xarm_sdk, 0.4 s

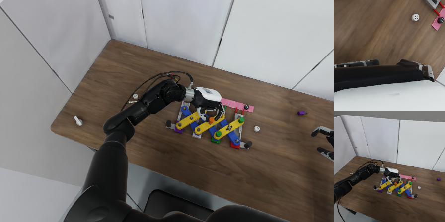R 418 -348 137, 16 31 -94, 79 53 31, 38, tips -47 129 170, -44 183 167, -39 122 101, -55 121 97, -76 122 92. L 419 23 75, -51 -34 -79, 46 -88 9, 19, tips 28 138 174, 26 173 173, 27 120 107, 46 120 106, 67 124 106. Camera 56 99 807, 42 13 -90, 31 -95 0
right.set_servo_cartesian([417.6, -347.6, 136.7, 161.5, -9.3, 127.0])
right.set_gripper_position(340)
right.move_thumb(-47.4, 129.2, 169.7)
right.move_index(-43.8, 183.1, 167.0)
right.move_middle(-39.2, 121.9, 100.5)
right.move_ring(-55.3, 121.4, 96.5)
right.move_little(-76.0, 121.6, 91.6)
left.set_servo_cartesian([418.9, 23.1, 74.7, 173.7, 37.2, 23.6])
left.set_gripper_position(166)
left.move_thumb(27.8, 137.7, 173.7)
left.move_index(26.1, 172.8, 172.9)
left.move_middle(27.4, 120.3, 106.9)
left.move_ring(46.2, 119.6, 106.3)
left.move_little(66.5, 124.0, 105.7)

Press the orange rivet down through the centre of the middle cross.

right.set_servo_cartesian([417.6, -347.4, 136.9, 161.5, -9.3, 127.0])
right.set_gripper_position(398)
right.move_thumb(-47.2, 130.0, 169.4)
right.move_index(-43.7, 182.5, 166.9)
left.set_servo_cartesian([419.0, 19.5, 72.2, 176.3, 36.5, 25.0])
left.set_gripper_position(0)
left.move_thumb(27.9, 137.3, 173.8)
left.move_index(26.0, 172.2, 172.7)
